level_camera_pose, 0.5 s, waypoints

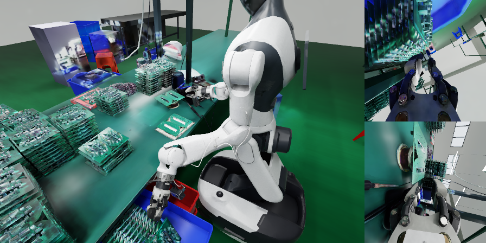R 34 592 1080, -92 24 30, -23 -97 8, 31. L -107 717 300, -23 63 -74, 65 -46 -60, 11. Camera 703, 0 62 79, 100 0 0
R508648520408524530477403508031 L473679325477563426565454440011

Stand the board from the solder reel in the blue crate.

R511656525408524530477403508032 L473679325477563426565454440010
